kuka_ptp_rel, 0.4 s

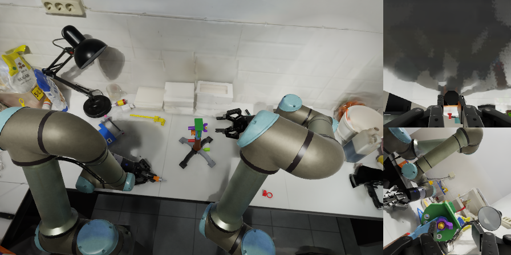R joints 60 -67 100 -33 -36 -59, 467 -134 252, -10 99 1, 51 4 86, 53. L joints 87 -63 149 -171 -149 -263, 298 152 16, -10 -85 -52, 99 -11 0, 22. Camera -96 -38 1053, 56 2 -83, 6 -100 2

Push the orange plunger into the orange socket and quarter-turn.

R: GRIP(52.3)
L: PTP_REL {A1 0.00, A2 -3.10, A3 0.09, A4 2.95, A5 0.00, A6 0.02}
L: GRIP(0.2)
